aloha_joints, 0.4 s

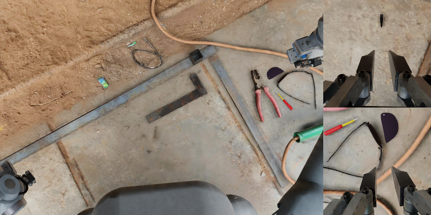R joints 23 54 -133 49 39 21 -33, 486 -491 109, 0 0 -100, 97 25 0, 22. L joints 53 -5 44 -114 -126 -6 -38, 179 402 110, 12 8 -99, 58 -81 1, 18. Camera 91 -1 1436, 21 -2 -98, -9 -100 0
[0.928, -0.093, 0.775, -1.989, -2.198, -0.106, -0.657, 0.18, 0.394, 0.939, -2.321, 0.856, 0.686, 0.361, -0.581, 0.21]

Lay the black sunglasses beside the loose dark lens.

done
